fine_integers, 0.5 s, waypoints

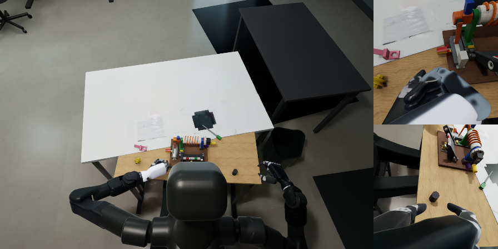R 297 -348 196, 24 70 -68, 96 -5 29, 32, tips -22 104 165, -24 156 181, -27 98 112, -47 103 114, -64 103 107. L 393 162 90, 74 -5 -67, -13 -99 -7, 40, tips 48 105 159, 50 168 163, 42 111 103, 62 113 95, 77 117 89. Camera -90 27 1272, 52 -1 -85, -1 -100 0
29652,-34822,19642,-17776,-19109,-10509,3174,-2215,10376,16466,-2418,15552,18102,-2707,9783,11225,-4652,10281,11358,-6352,10290,10712,39315,16177,9013,-28518,2274,-12768,3974,4759,10498,15875,4959,16795,16304,4200,11111,10256,6170,11312,9516,7744,11732,8897

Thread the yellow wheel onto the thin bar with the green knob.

29652,-34822,19642,-17767,-19096,-10501,3535,-2221,10431,16444,-2414,15506,18098,-2704,9786,11209,-4652,10281,11358,-6352,10290,10712,40745,31076,4578,-29277,5210,-8451,4641,4759,10535,15869,4959,16740,16302,4200,11111,10256,6170,11312,9515,7742,11733,8893
